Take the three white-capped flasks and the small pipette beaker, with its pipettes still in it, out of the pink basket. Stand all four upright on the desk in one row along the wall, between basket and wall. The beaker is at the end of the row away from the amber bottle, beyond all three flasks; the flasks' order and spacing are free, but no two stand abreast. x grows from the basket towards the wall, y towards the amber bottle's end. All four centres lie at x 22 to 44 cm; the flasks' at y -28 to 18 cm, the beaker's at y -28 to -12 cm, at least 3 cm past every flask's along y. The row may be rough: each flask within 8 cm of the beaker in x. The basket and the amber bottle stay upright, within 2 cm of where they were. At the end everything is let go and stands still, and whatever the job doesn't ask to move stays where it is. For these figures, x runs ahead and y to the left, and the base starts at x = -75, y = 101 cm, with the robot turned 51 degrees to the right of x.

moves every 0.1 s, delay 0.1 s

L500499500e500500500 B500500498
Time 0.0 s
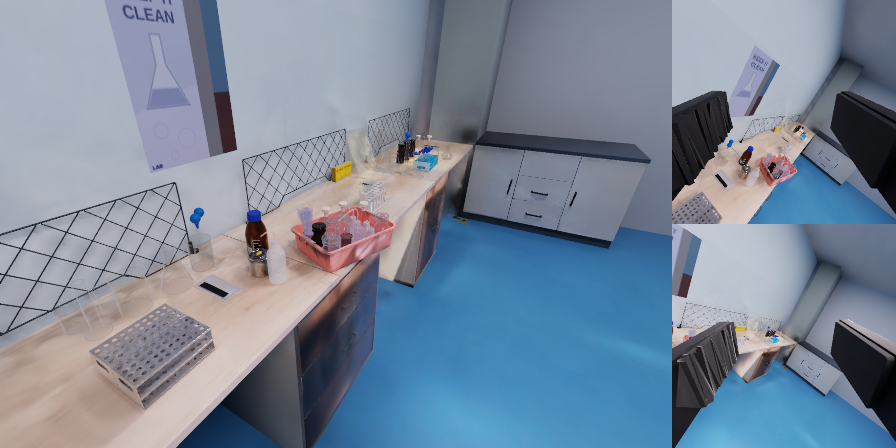C526 R628480288494488599588453500072e670509268 L396461313500488599586450494072e434481296 E500526

L497496498500499501500e498499499
L496493497499497503500e497498500
L495490495499495504500e496498500
L495487495499493505500e496498500
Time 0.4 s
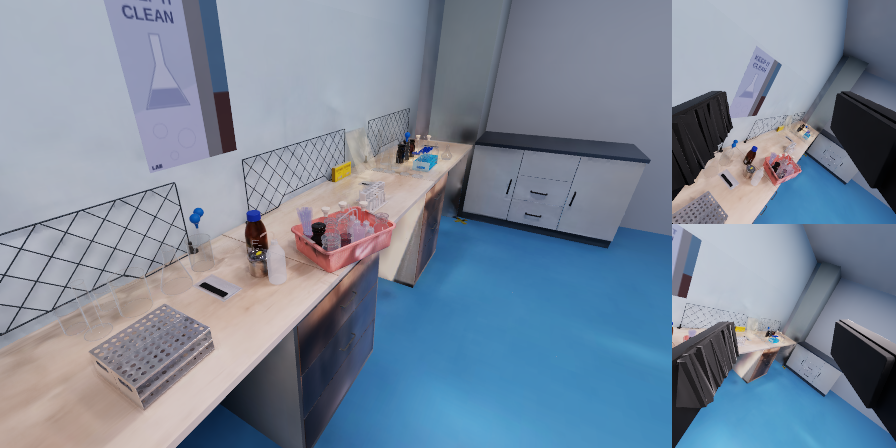C526 R628480288494488599588453500072e670509268 L396459312497490599589454498072e434481296 E500526

L495484495498492507500e495498501
L495482494497492509500e493497500
L495480494496491510500e492497500
L497478496495489510500e492497501
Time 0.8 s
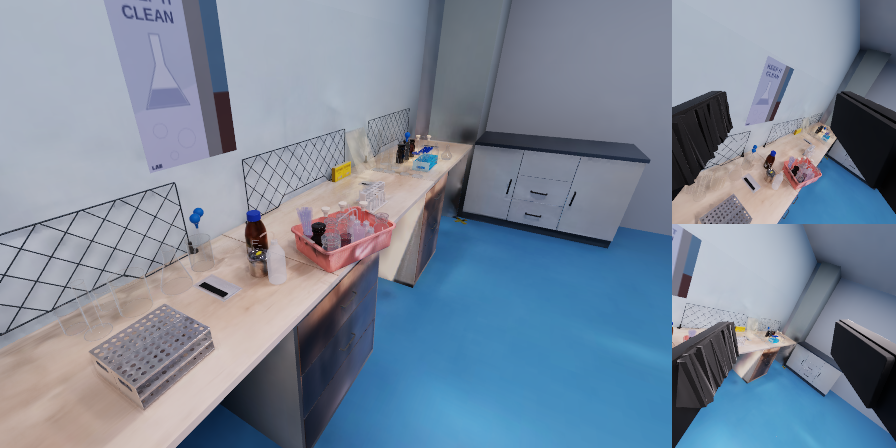C526 R628480288494488599588453500072e670509268 L395452310485493599593466512072e431481296 E500526

L498477498494489510500e492498501
L499478500492489511500e491497500
L500478503491488512500e491497501
L500479507490488512500e490498501
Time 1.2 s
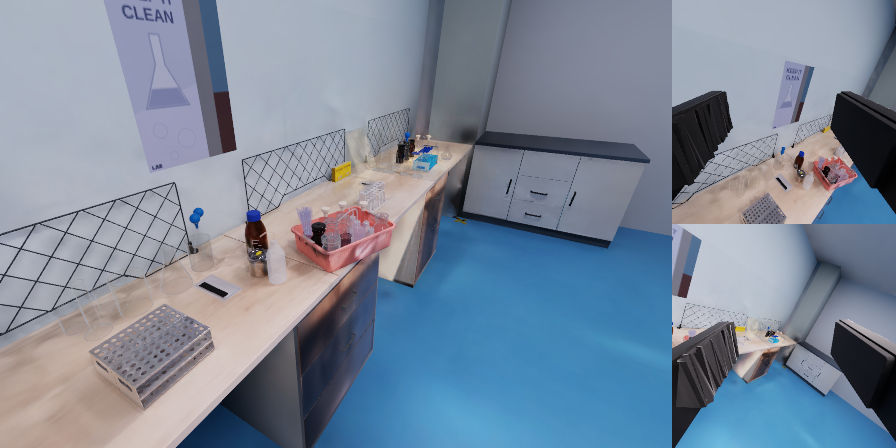C526 R628480288494488599588453500072e670509268 L395442311469500595594485531072e428480297 E500526

L500481511488488511500e490497501
L499484516487488510500e489497501
L498488521485488509500e489498501
L495493525484488508500e489498501
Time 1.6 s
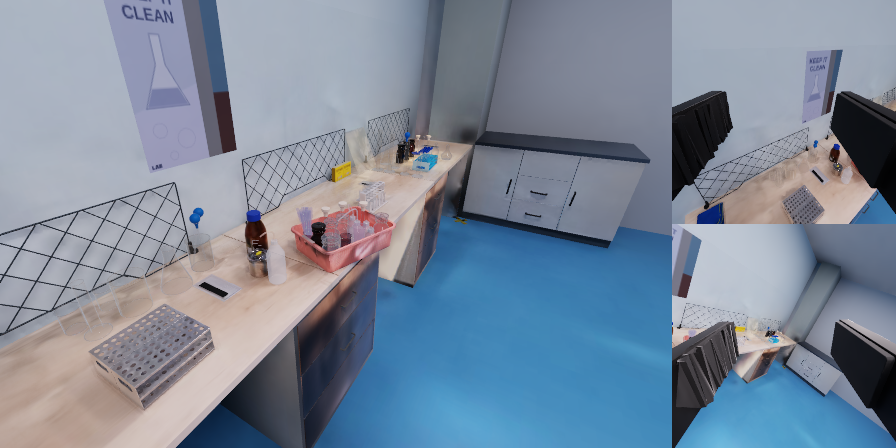C526 R628480288494488599588453500072e670509268 L396436318451512586587508548072e424479298 E500526

L492498528483489506500e489498501
L488504531482489503500e489498500
L483512532481489501500e489498501
L477519532480489499500e489498501
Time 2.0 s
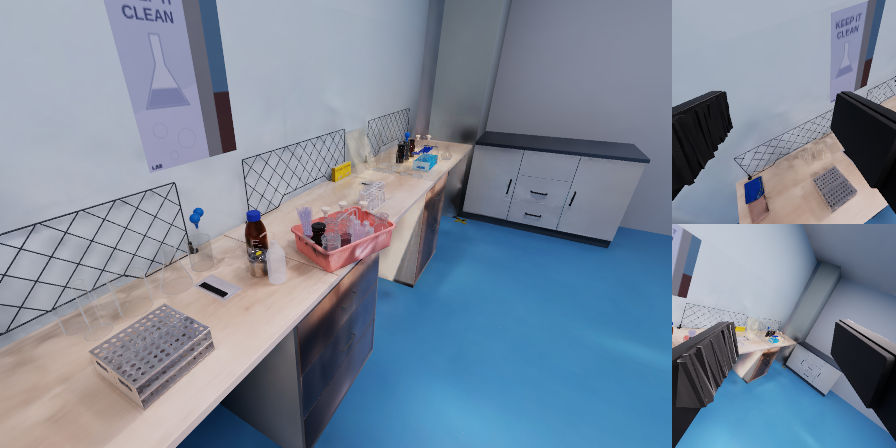C526 R628480288494488599588453500072e670509268 L391439333435533568576530558072e420479299 E500526

L472525530480489497500e490499501
L468531527481489494500e490499501
L466538524482489491500e490499501
L463544518483488488500e489499501
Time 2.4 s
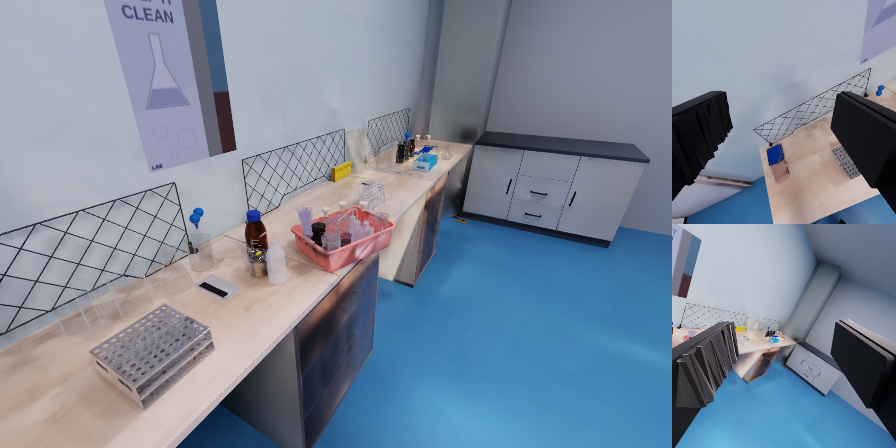C526 R628480288494488599588453500072e670509268 L378453345430556544569540560072e416479300 E500526

L461548511484488486500e490499500
L462551504486488485500e490499501
L464553499488487483500e490500502
L464554491490484482500e490499501
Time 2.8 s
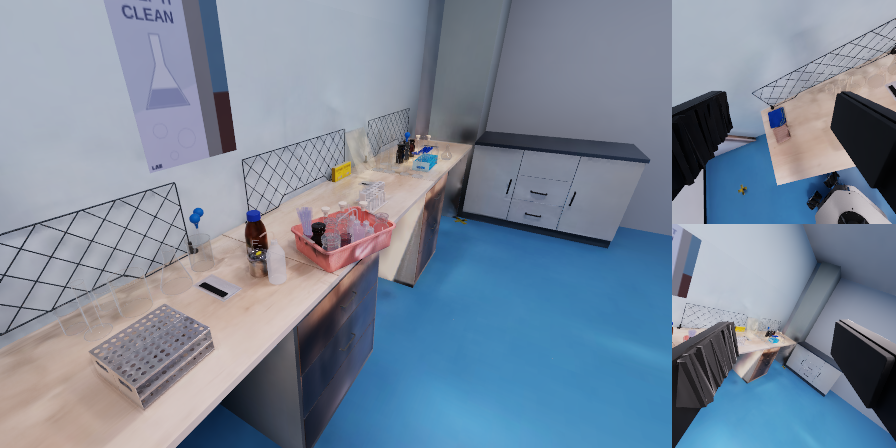C526 R628480288494488599588453500072e670509268 L362476347439578516566537566072e413479301 E500526

L471556490491486481500e492498500
L476555484493485480500e492500501
L480553481495485481500e493500501
L484551479497484481500e494500501
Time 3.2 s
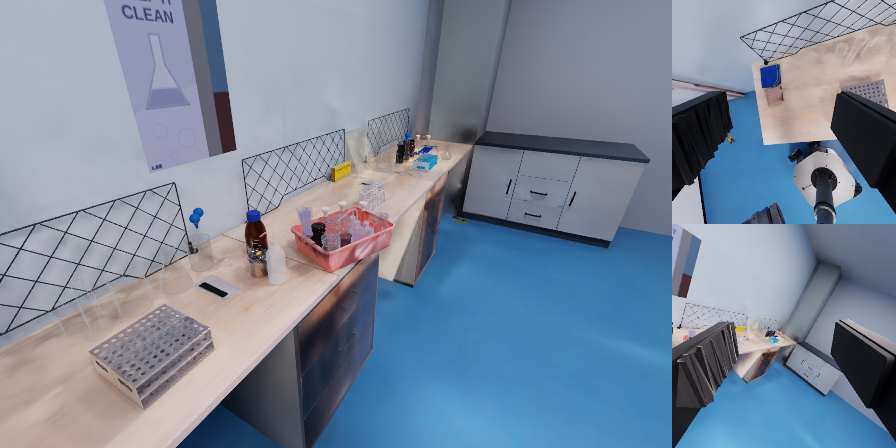C526 R628480288494488599588453500072e670509268 L353499340462593497558526577072e409479302 E500526

L489547478499483481500e493500501
L493544479500484483500e493500501
L496540480501484484500e495500501
L500536482502484485500e494501502
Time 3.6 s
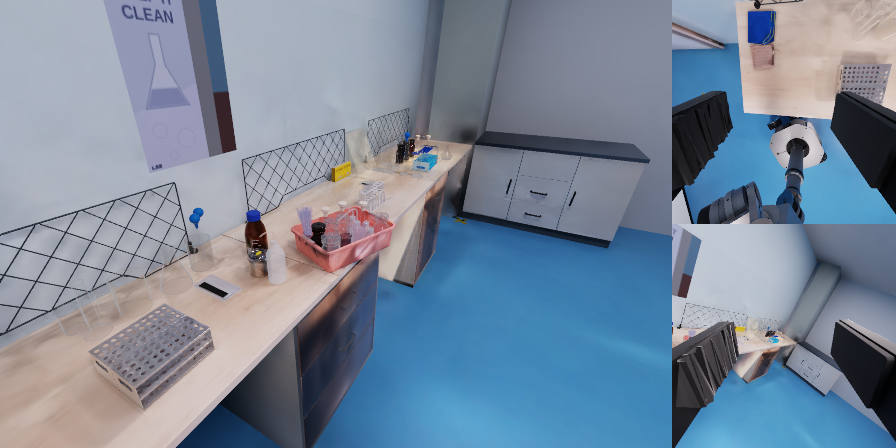C526 R628480288494488599588453500072e670509268 L350515332485598490545515588072e408479303 E500526

L501532484502485486500e494500501
L503527486503487488500e494500501
L503523488503488489500e496500501
L503519490503489491500e495500501
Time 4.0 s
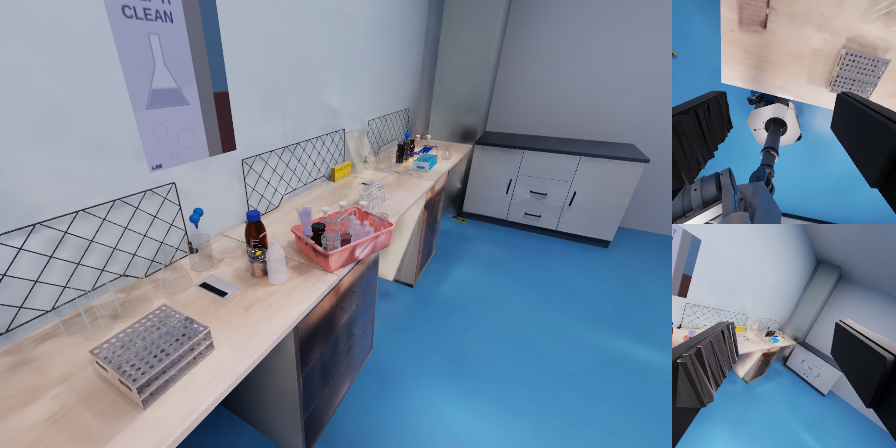C526 R628480288494488599588453500072e670509268 L351528325507600493525505597072e406480303 E500526

L503516493503491493500e497500500
L503512495502493494500e497500500
L503508497502495495500e497500500
L501505499501497497500e498499499
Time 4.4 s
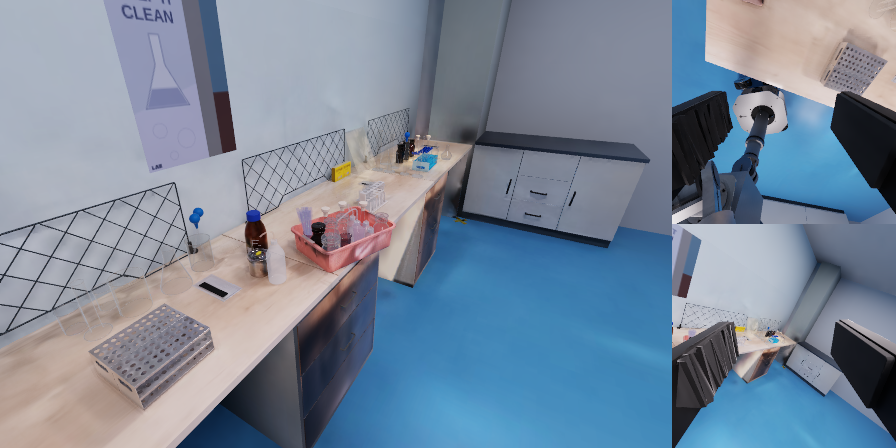C526 R628480288494488599588453500072e670509268 L353533323514599496516501599072e405480304 E500526

L500502500e499499499
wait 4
B505499497
B510497494
B514496492
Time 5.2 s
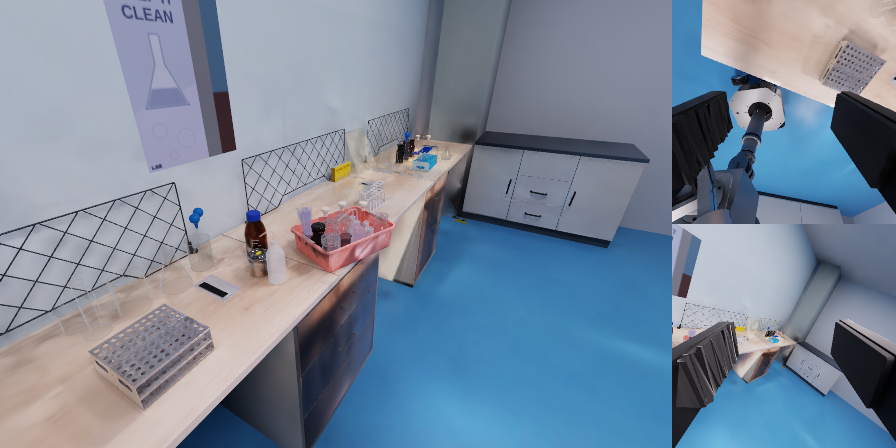C526 R628480288494488599588453499072e671509268 L353533324515599497515501599072e405480306 E500526

B517495491
B518494490
B518494490
B519494490
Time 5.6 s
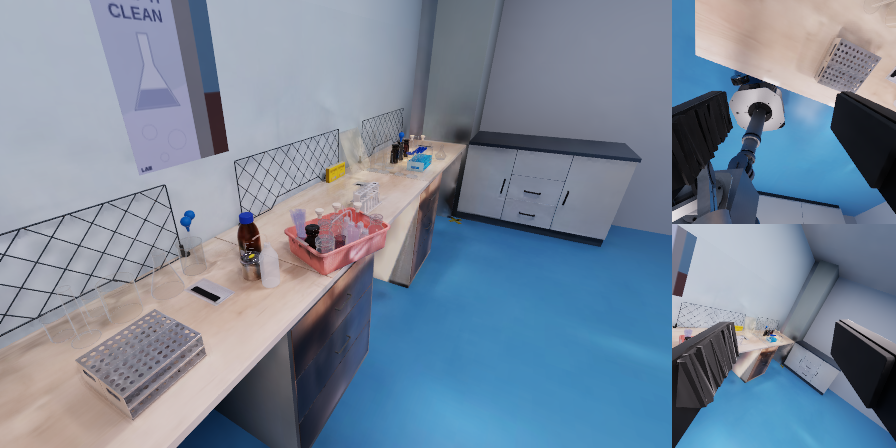C527 R626485288494488599588453499072e669514268 L351538325515599497516501599072e403485305 E500526

B519495490
B519495490
B518495490
B518494490
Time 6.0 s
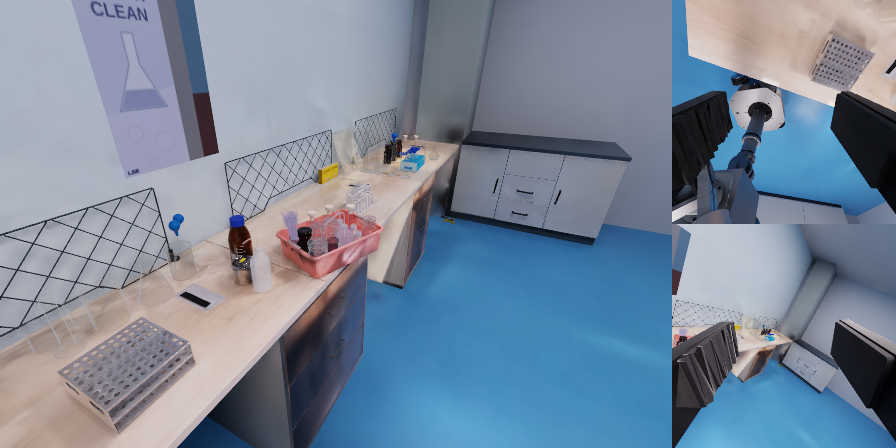C527 R632483289494488599588453500072e675513269 L357537323515599497515501599072e409484304 E500526

B518494490
B518494490
B519494490
B519495490
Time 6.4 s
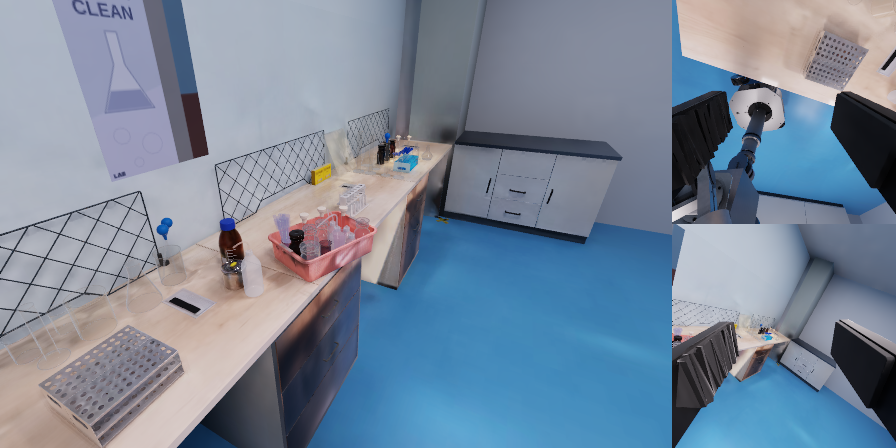C526 R629484289495488599588453499072e671513269 L354537327515599497516501599072e406484307 E500526

B519495489
B518495490
B518494490
B518494490
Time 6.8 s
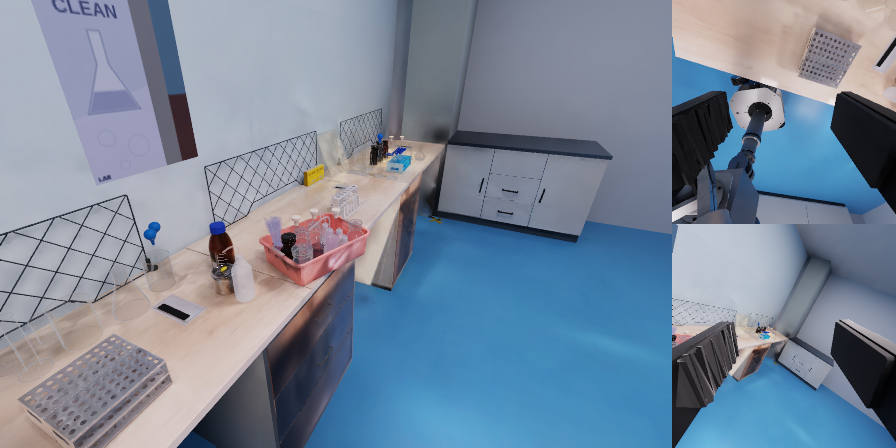C527 R629482294494488599588453500072e672512273 L354536329515599497515501599072e406483310 E500526

B518494490
B519495490
B519495490
B519495490
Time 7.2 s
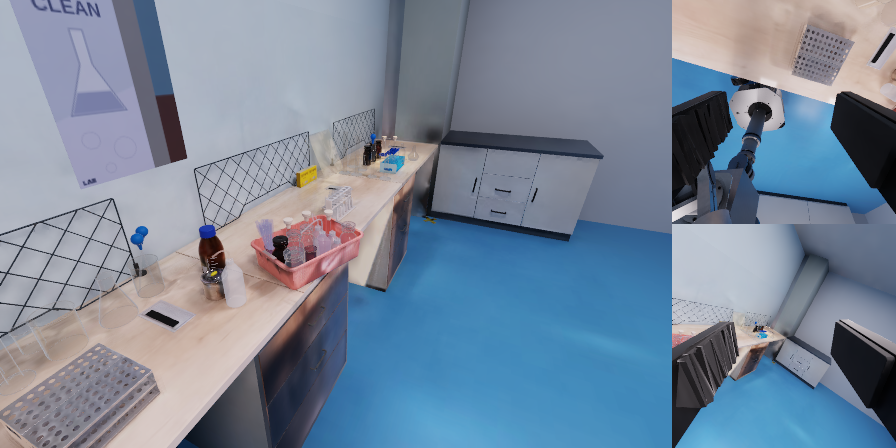C527 R630481291494488599588453500072e673510271 L355534326515599497515501599072e407481307 E500526

B518494490
B518494490
B518494490
B518495490
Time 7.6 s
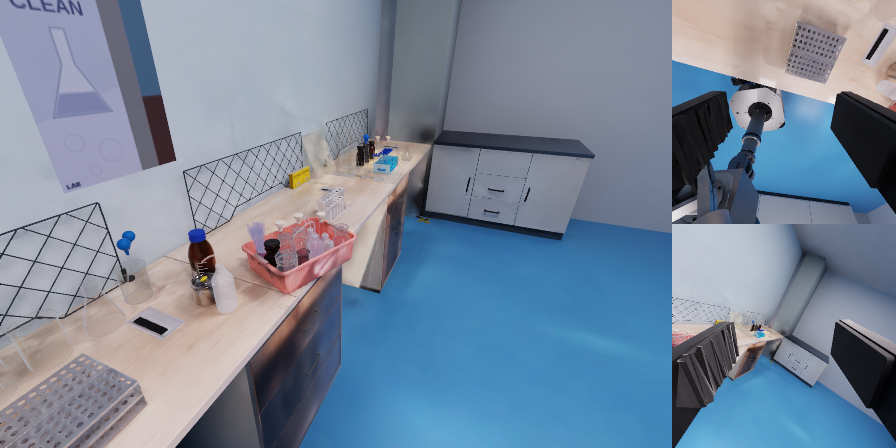C526 R628480290494488599588453499072e671509270 L353533326515599497516501599072e405480307 E500526

B519495490
B519495489
B519494490
B519494490
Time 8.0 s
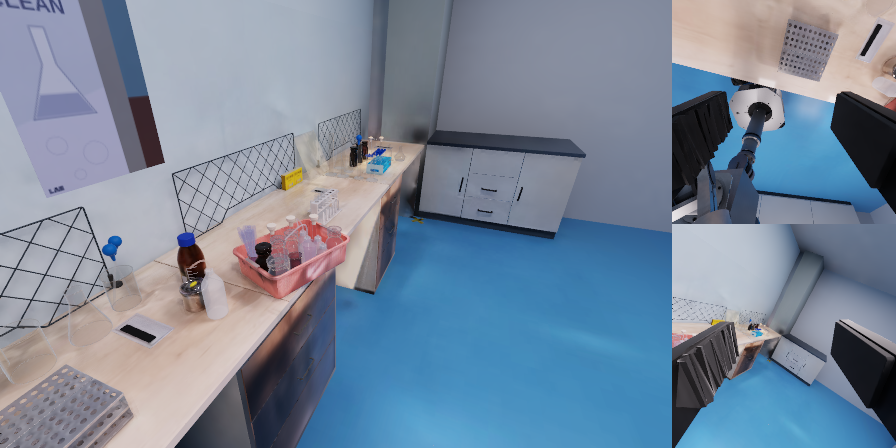C526 R628483289495488599588453499072e671512269 L353536326515599497516501599072e405483306 E500526

B518494490
B518495490
B518495490
B518495490
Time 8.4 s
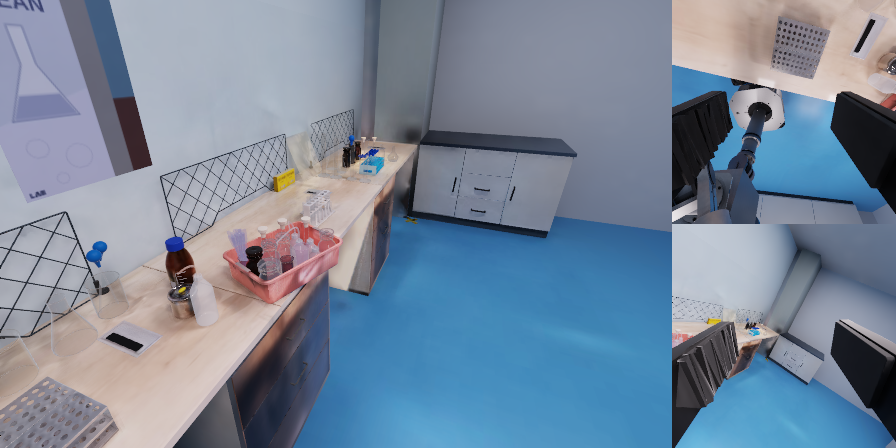C526 R631482288495488599588453499072e673511267 L356535326515599496516501599072e408482306 E500526

B519495490
B519494490
B519494490
B519494490
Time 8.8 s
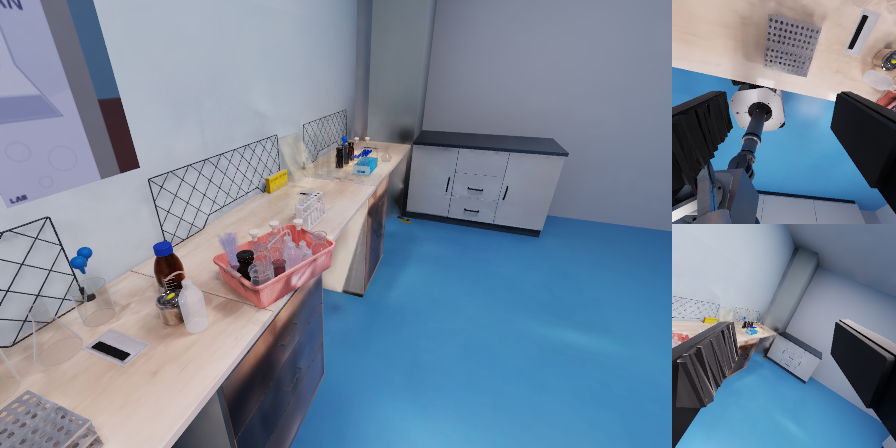C526 R630482290495488599588453499072e673512270 L355536327515599497516501599072e407483308 E500526

B518495490
B518495489
B518495489
B518495490
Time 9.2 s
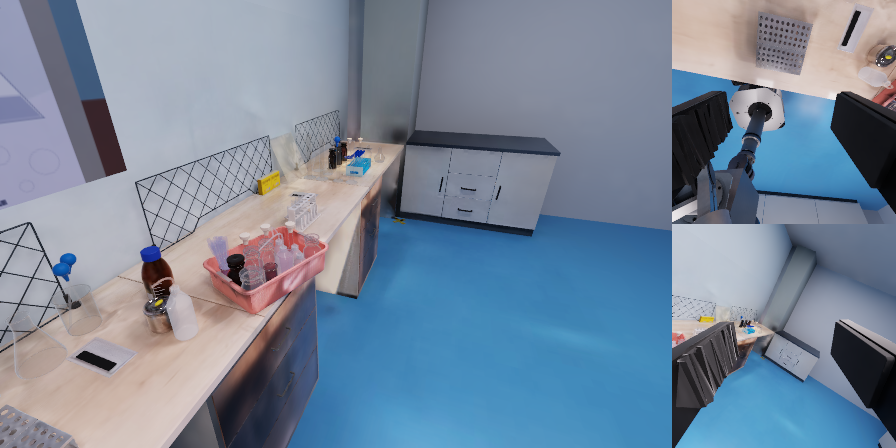C527 R630486288495488599588453499072e673515267 L356539326515599496516501599072e408486307 E500526

B519494490
B519494490
B519494490
B519495490
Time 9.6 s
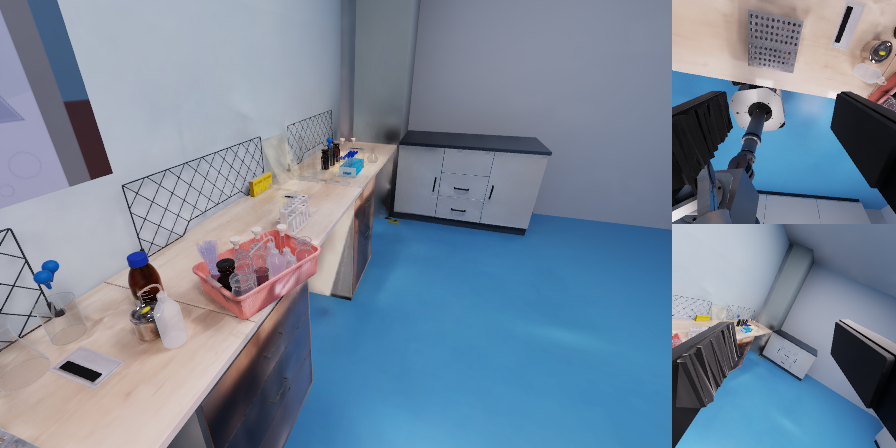C527 R631482291494488599588453500072e673511271 L356535325515599497515501599072e408482306 E500526

B518495490
B518495490
B518495490
B519494490
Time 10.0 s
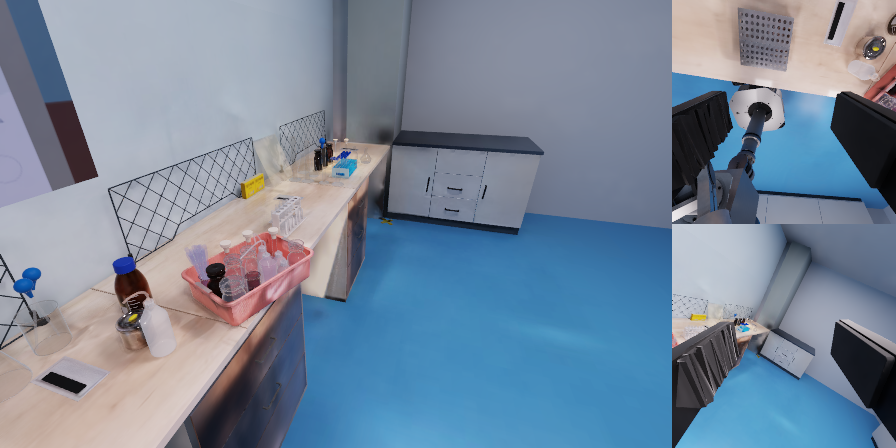C527 R630482289494488599588453499072e673511269 L355535325515599497516501599072e407482306 E500526

B519494490
B519494490
B519495490
B518495490
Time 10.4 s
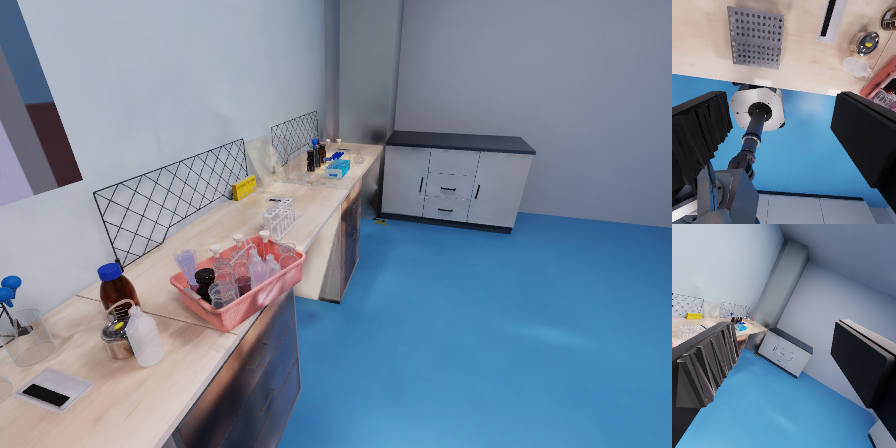C526 R628483288494488599588453499072e671512268 L353536324515599497516501599072e405483305 E500526

B518495490
B518495490
B519495490
B519495490
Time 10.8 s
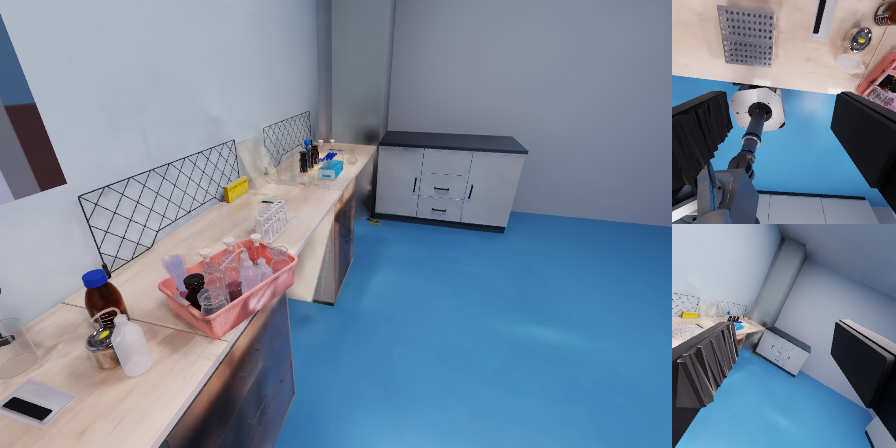C527 R628484291495488599588453499072e670513270 L353537329515599496516501599072e405484309 E500526

B519495490
B519494490
B518494490
B518494490
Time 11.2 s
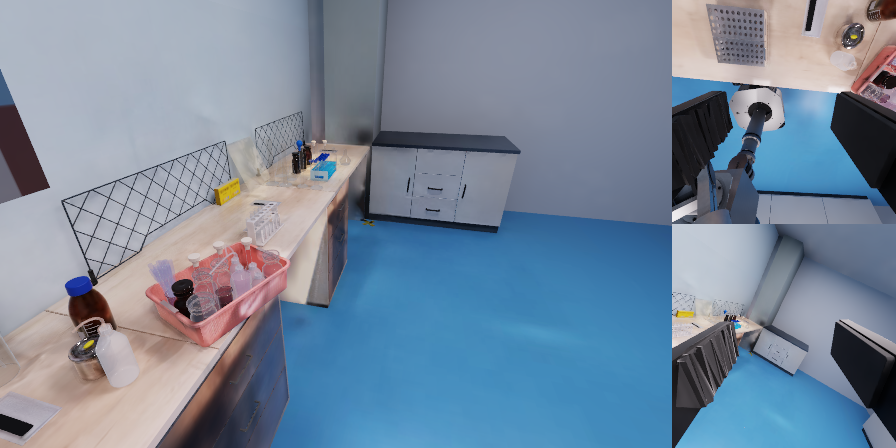C526 R628481285494488599588453500072e670511264 L353535320515599497515501599072e405482301 E500526

B518495490
B519495490
B519495490
B519495490
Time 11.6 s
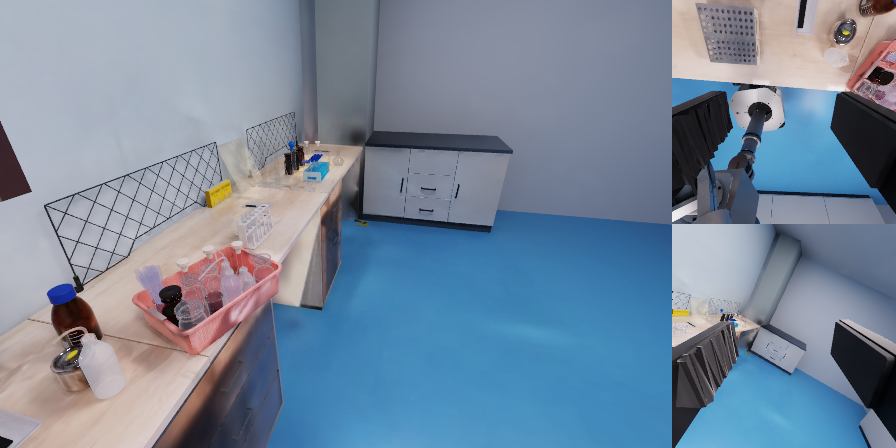C526 R632483290494488599588453499072e675513269 L358537326515599497516501599072e409484307 E500526

B519495490
B519495489
B518495489
B518495490
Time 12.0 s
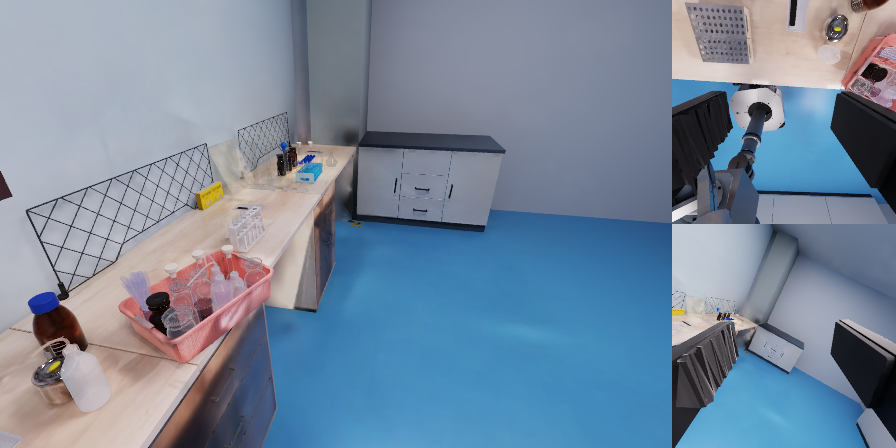C525 R631483288497488599588453497072e673513266 L357536332515599496519501598072e408484311 E500526

B518495490
B519495490
B519496491
B519497492
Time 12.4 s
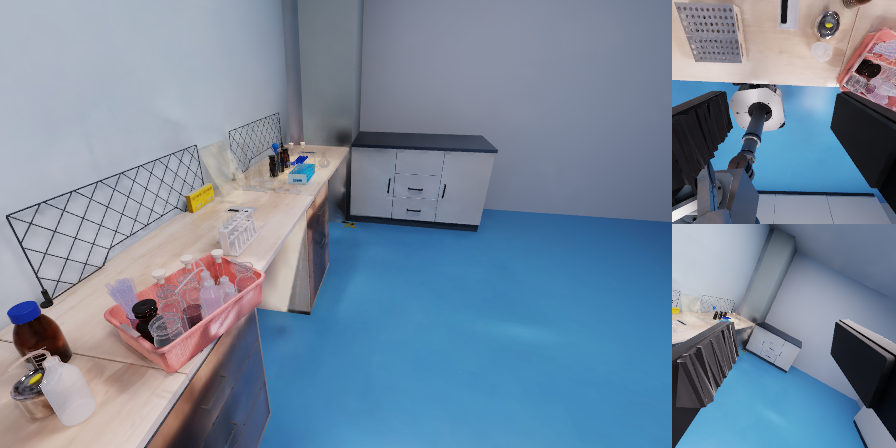C527 R630483289494488599588453499072e672513269 L355537325515599497516501599072e407484306 E500526

B519498494
B519499494
B519500495
B519500495
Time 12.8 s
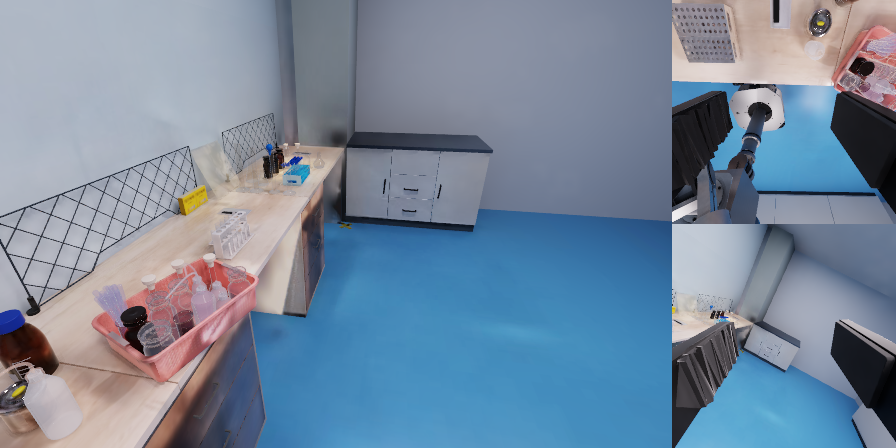C526 R626482292494488599588453500072e669512271 L351536327515599497515501599072e403483308 E500526

B519500494
B519500494
B519500495
B519500495
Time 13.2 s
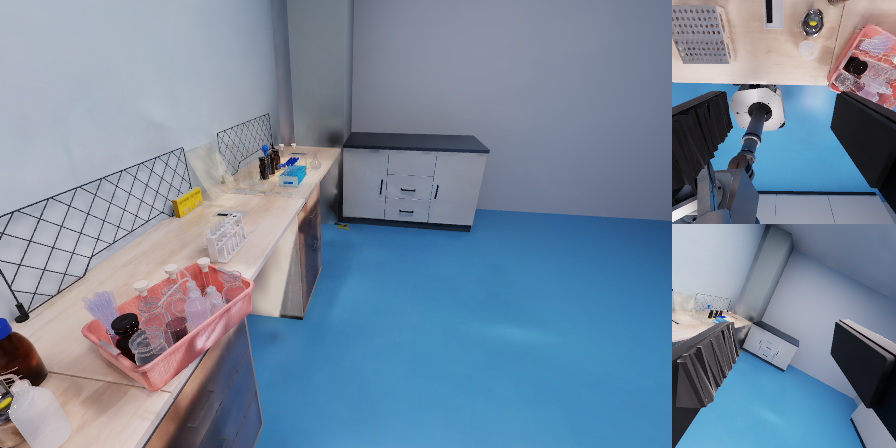C527 R630485289495488599588453499072e672514269 L355538327515599496516501599072e407485307 E500526

B519500494
B519500494
B519500495
B519500495
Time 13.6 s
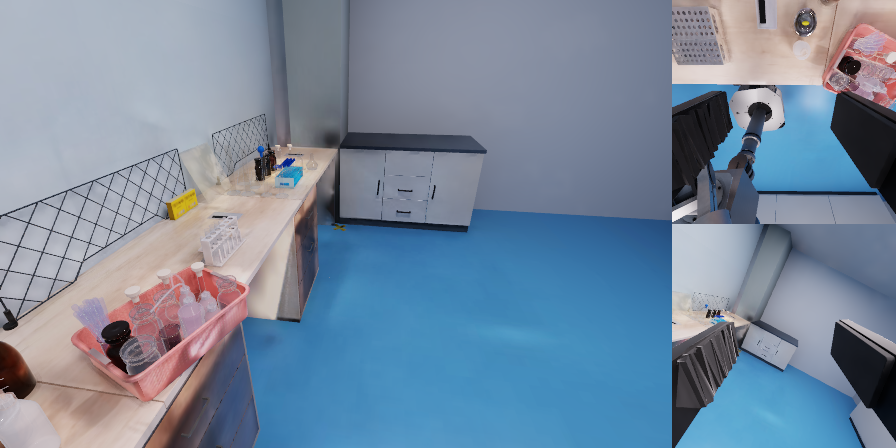C526 R628481291494488599588453500072e670511271 L352534325515599497515501599072e404481306 E500526

B520499495
B520499494
B520499494
B519500494
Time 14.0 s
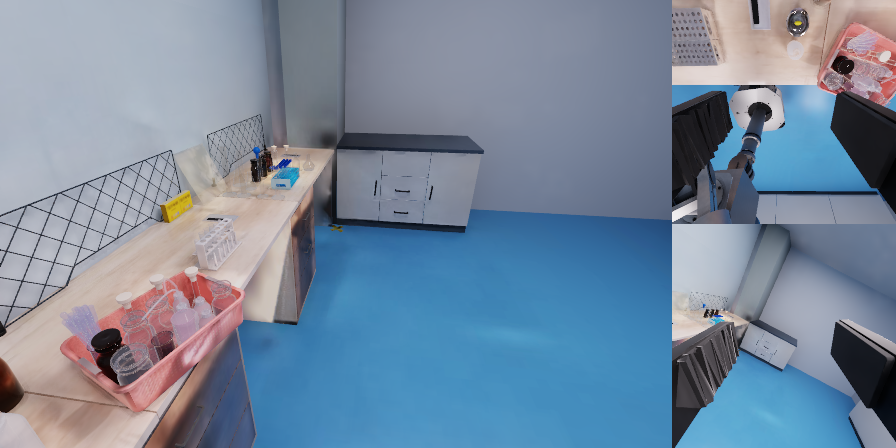C526 R630480291493488599588453501072e673509272 L354533324515599497514501599072e407480305 E500526

B519500494
B519500495
B519500495
B519500495
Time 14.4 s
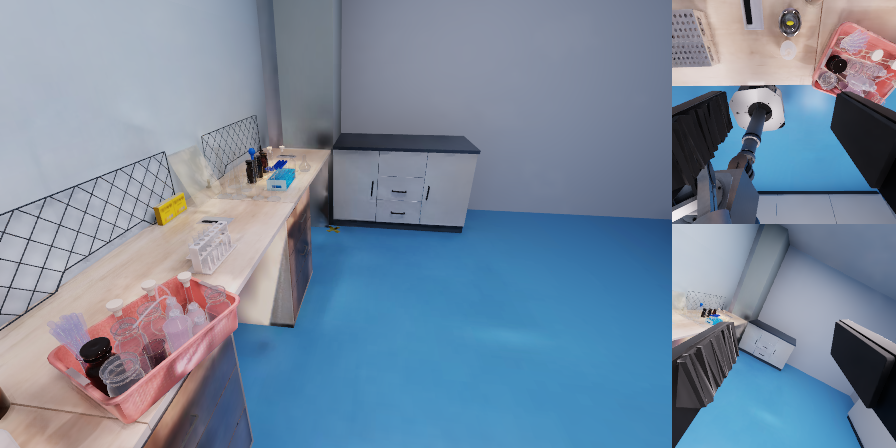C527 R626481288494488599588453500072e668511267 L351534323515599497515501599072e403481304 E500526

B519500495
B519500494
B519500494
B519500495
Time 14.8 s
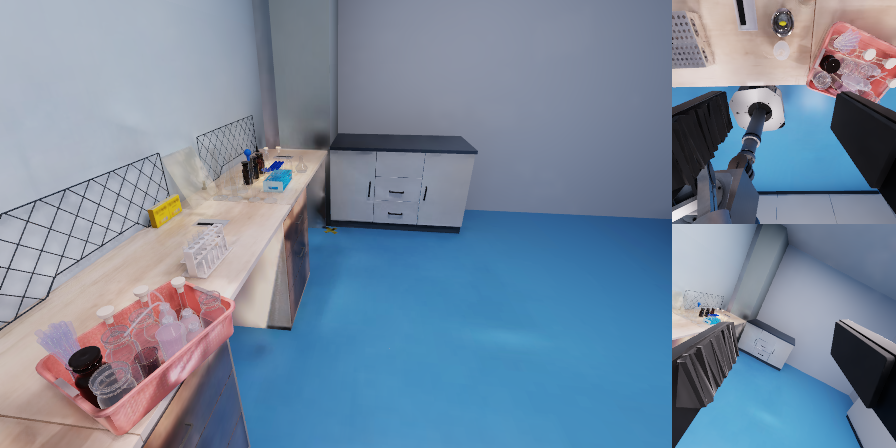C526 R629481289495488599588453499072e671510268 L354534328515599496517501599072e406481308 E500526

B519500495
B519500494
B519500494
B519500494
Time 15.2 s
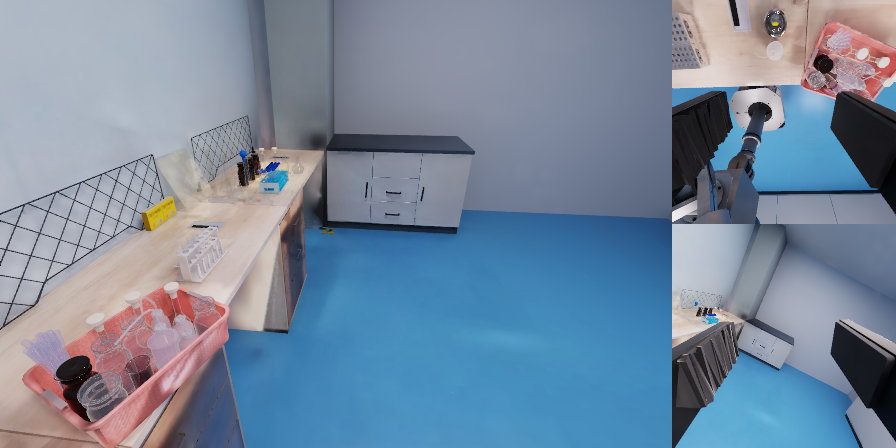C527 R628482288495488599588453499072e670511268 L353535326515599497516501599072e405482306 E500526

B519500494
B520500495
B520500495
B520500495
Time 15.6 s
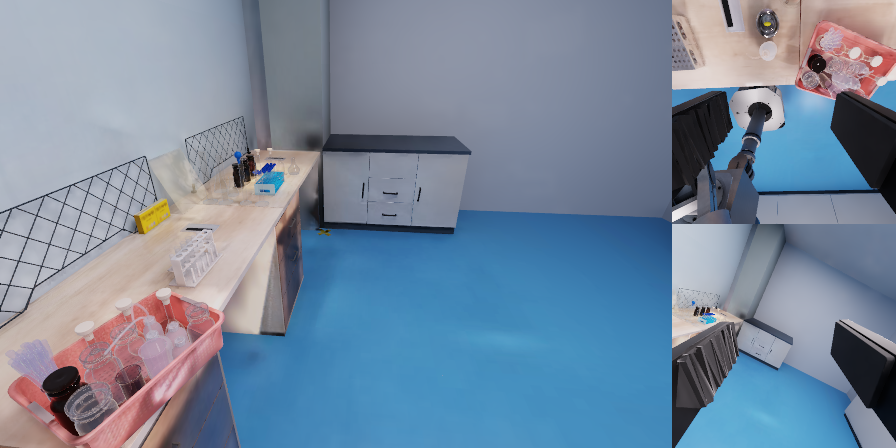C527 R628484289494488599588453500072e671513269 L353537325515599497515501599072e405484305 E500526

B519500495
B519499495
B519499494
B519499494
